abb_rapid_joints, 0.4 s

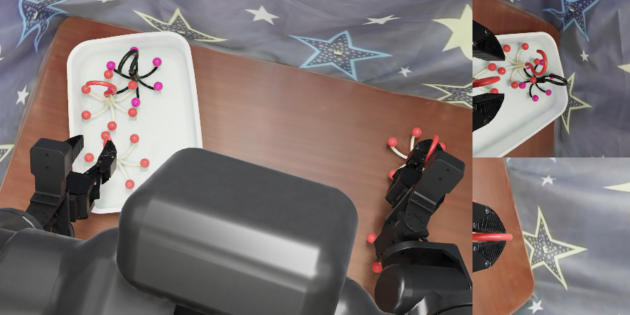R joints 32 -18 7 -117 -28 17 -33, 364 -295 132, 79 -25 -56, -30 -95 0, 8. L joints 66 17 9 -143 22 23 13, 218 290 190, 75 4 -66, 5 -100 -1, 42. Camera 38 -6 1179, 21 5 -98, 23 -97 0
T_ROB_R: MoveAbsJ [31.5,-17.5,7.2,-117.2,-28.2,16.6,-32.9], vmax, fine, tool0;
T_ROB_R: g_MoveTo 8.4;
T_ROB_L: MoveAbsJ [66.2,17.4,8.6,-142.9,22.2,22.7,12.8], vmax, fine, tool0;
T_ROB_L: g_MoveTo 42.1;

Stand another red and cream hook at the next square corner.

T_ROB_R: MoveAbsJ [30.5,-19.1,8.9,-115.5,-29.3,15.0,-34.3], vmax, fine, tool0;
T_ROB_R: g_MoveTo 42.0;
T_ROB_L: MoveAbsJ [66.7,18.6,6.8,-142.6,23.2,21.3,15.0], vmax, fine, tool0;
